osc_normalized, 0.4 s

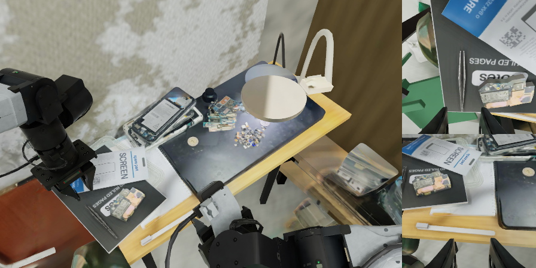R 127 -43 137, 69 53 -50, 62 -79 2, 30. L 203 199 118, -17 -10 -98, 72 -69 -5, 27. Camera -92 -32 658, 62 -2 -78, -4 -100 0

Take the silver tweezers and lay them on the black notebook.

[0.000, 0.000, 0.000, 0.000, 0.000, 0.000, 0.39, 0.001, 0.004, 0.002, 0.000, 0.000, 0.000, 0.43]
